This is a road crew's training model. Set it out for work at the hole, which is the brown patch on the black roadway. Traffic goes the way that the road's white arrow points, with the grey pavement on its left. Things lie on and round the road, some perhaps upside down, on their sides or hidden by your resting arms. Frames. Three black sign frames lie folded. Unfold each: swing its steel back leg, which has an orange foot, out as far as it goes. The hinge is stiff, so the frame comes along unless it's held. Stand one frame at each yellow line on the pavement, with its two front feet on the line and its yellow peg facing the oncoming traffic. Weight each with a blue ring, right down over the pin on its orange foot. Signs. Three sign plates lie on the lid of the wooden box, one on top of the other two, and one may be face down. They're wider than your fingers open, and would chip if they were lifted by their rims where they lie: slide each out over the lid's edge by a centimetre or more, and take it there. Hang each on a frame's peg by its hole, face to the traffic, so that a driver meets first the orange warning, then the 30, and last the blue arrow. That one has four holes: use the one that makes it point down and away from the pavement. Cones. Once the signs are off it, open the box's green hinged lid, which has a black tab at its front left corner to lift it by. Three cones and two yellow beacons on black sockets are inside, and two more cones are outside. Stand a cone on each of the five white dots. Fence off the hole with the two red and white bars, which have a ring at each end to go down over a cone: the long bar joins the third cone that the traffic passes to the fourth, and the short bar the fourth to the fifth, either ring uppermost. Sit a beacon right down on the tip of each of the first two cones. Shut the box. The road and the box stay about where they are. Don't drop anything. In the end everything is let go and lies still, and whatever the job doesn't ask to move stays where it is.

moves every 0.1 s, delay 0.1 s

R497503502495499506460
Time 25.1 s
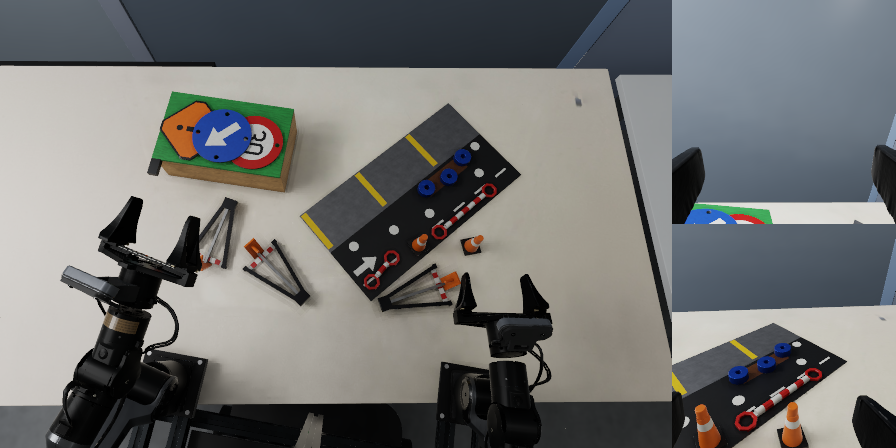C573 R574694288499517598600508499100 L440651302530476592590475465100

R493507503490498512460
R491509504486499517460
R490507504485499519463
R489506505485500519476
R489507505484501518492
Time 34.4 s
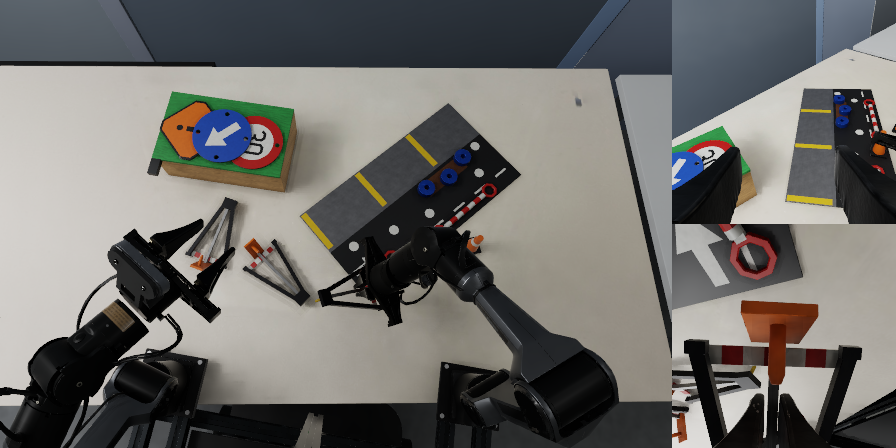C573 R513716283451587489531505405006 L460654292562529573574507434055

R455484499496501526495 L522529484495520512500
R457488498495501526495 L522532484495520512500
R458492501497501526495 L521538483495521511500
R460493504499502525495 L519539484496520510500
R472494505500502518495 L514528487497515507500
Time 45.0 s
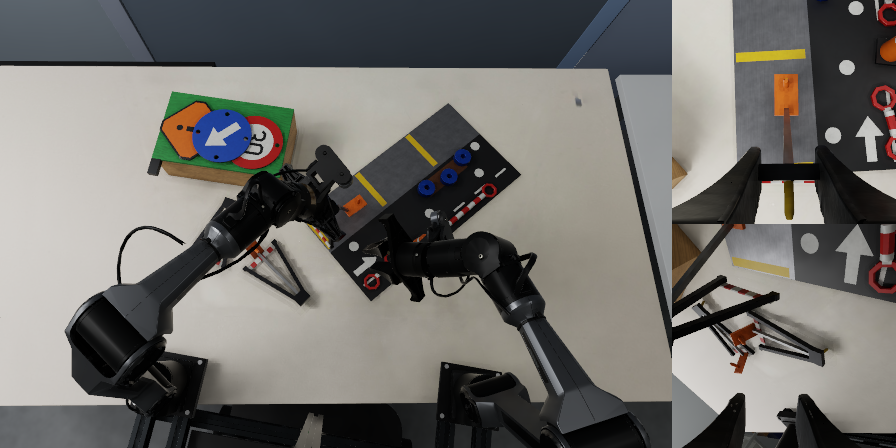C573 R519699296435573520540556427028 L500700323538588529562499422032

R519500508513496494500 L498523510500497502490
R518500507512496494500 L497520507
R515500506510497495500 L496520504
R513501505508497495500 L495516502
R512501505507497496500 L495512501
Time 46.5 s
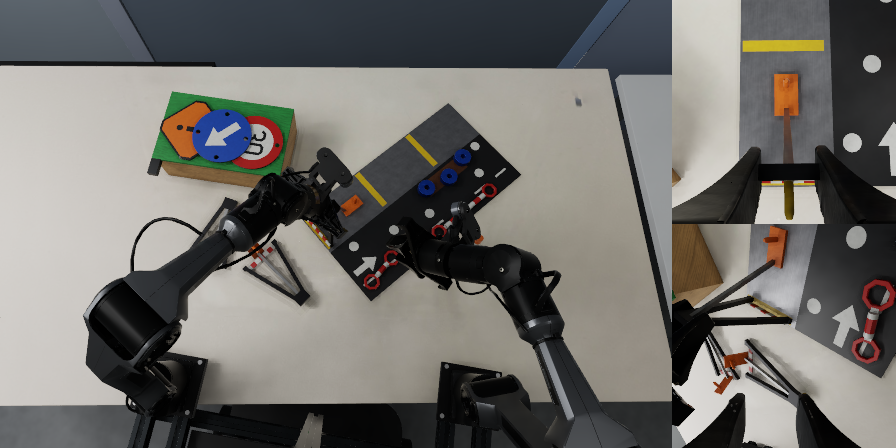C573 R529698301441574533554566448028 L499709326536588530565500424032

R503501501
hold
hold
hold
hold
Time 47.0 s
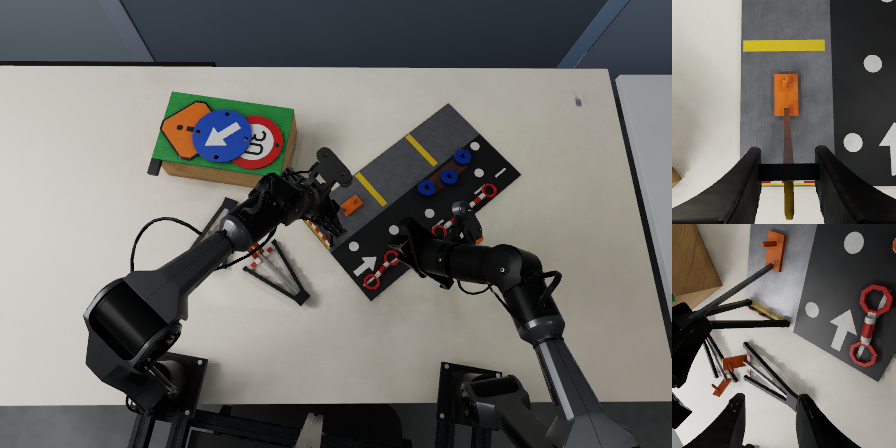C573 R530698301441574533554566449028 L499709326536588530565500424032

R500500500500500500530 L500501500499500500524
R500500500500500500530 L500501500499500500524
R500500500500500500516 L500500500500500500519
hold
hold
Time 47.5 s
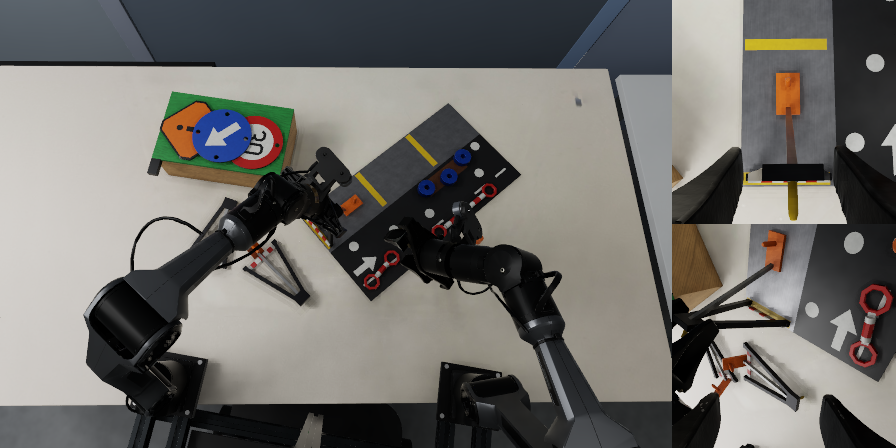C573 R530698301441574533554566449057 L499710327536588530565500424054

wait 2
R501501508504494497500
R502501515508488495500
R503501522511483493500
R503500525512481492500
R503501525512481492500 L494487495
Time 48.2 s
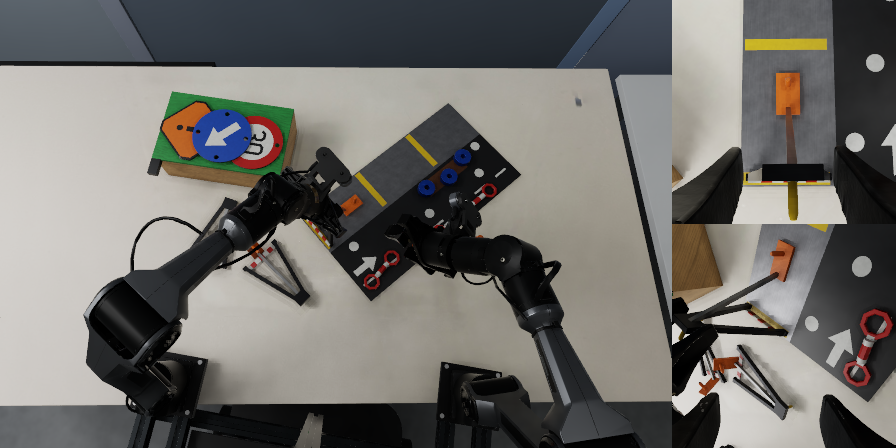C573 R531699305441574532564567462058 L499710327536588530565500424054

R504502523512480492500 L488473490499499500500
R502501515508486494500 L489475490
R503502515508485494500 L486474491498493499500
R503503517508484494500 L483476491496488499500
R505505521510481493500 L480480490494481499500
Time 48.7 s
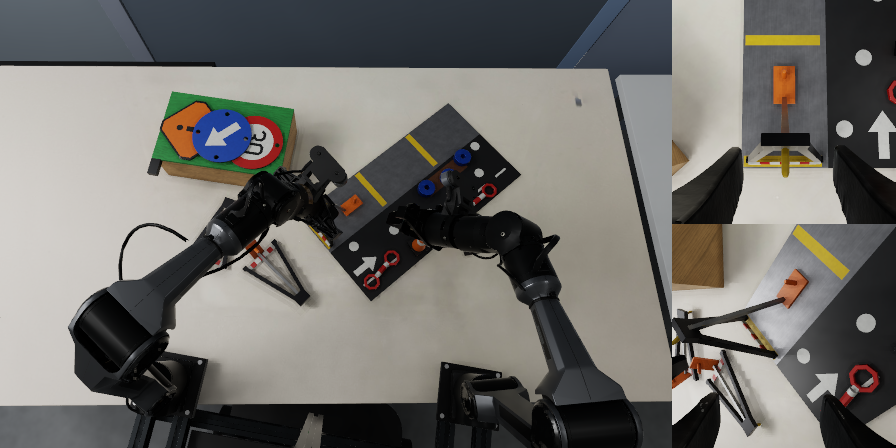C573 R533700314442575530576564488058 L496702323535589530567499426054

R506506521511479493500 L480484490493478499500
R507506521511479493500 L481492491492476500500
R507507520510479493500 L481497490492475500500
R507508520510479493500 L482501490493475501500
R508509519510478493500 L482504490494475501500
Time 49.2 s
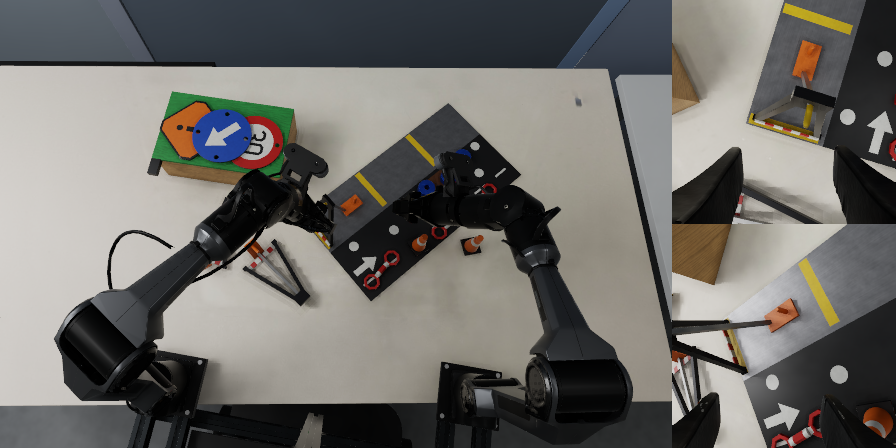C573 R537703323442577527581555519058 L488698320525592530587493450054

R509510519510478493500 L483511489494475502500
R509511518510478493500 L482516488494475502500
R510512517510478493500 L482520487494475503500
R511513517510478493500 L482522487495475503500
R512513517510478494500 L482525487496474504500
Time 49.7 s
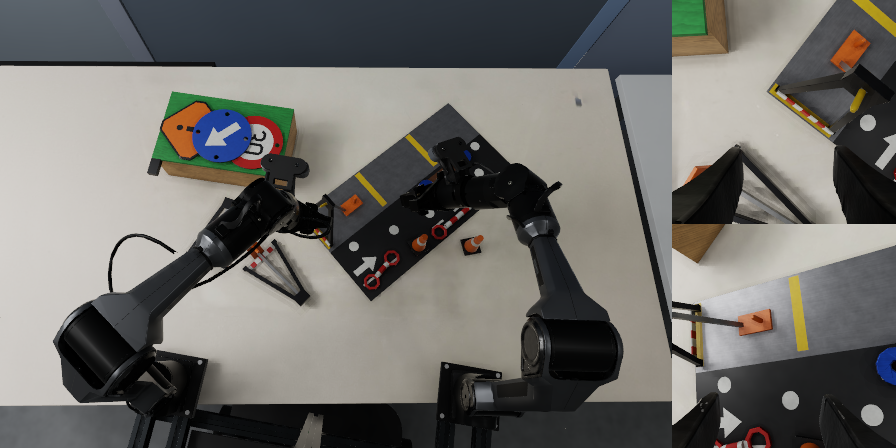C573 R541708331443579522576541550058 L482703317512594531598492484054

R512514516510478494500 L481527487496474504500
R512515515509478494500 L481529487497474504500
R512516514509478494500 L481531488498475504500
R513516514509478495500 L481532488499475505500
R514517513509478495500 L481531489500475505500
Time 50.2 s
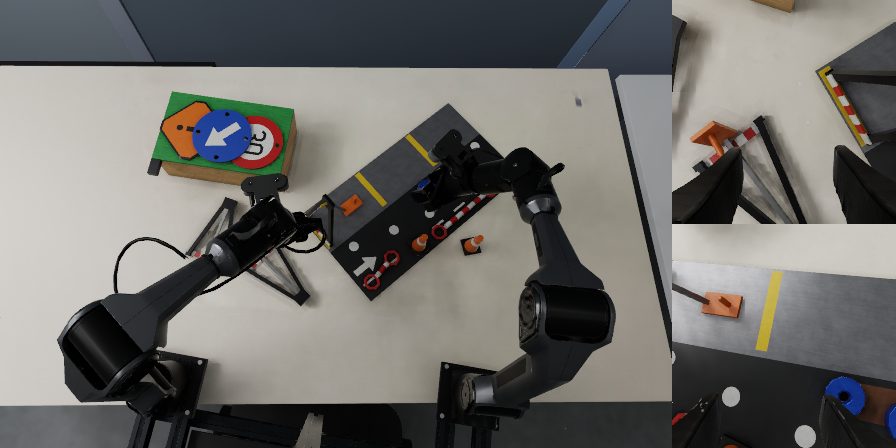C573 R547715338445582517561525575058 L474712312497596529598497520054

R515518512509478495500 L479529490501475505500
R515518511509478495500 L478527490502475504500
R510512507506484497500 L485519493502484503500
R508511506505486498500 L486515494502486503500
R507510505504487498500 L487513495502487503500
